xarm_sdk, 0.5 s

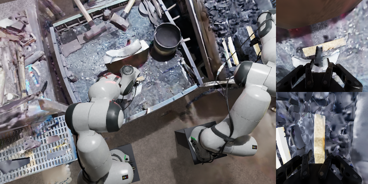R 508 -819 255, 0 0 -100, -1 -100 0, 59. L 481 78 56, -5 1 -100, -14 -99 0, 55. Camera 198 92 1304, 18 -5 -98, -25 -97 0
right.set_servo_cartesian([508.2, -819.4, 255.0, 179.9, -0.1, -0.3])
right.set_gripper_position(564)
left.set_servo_cartesian([480.6, 78.5, 55.9, -179.9, 3.1, -8.2])
left.set_gripper_position(523)

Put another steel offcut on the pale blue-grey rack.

right.set_servo_cartesian([506.8, -818.5, 267.3, 180.2, 0.1, -0.3])
left.set_servo_cartesian([482.1, 82.3, 41.2, -179.8, 2.9, -8.0])
left.set_gripper_position(519)
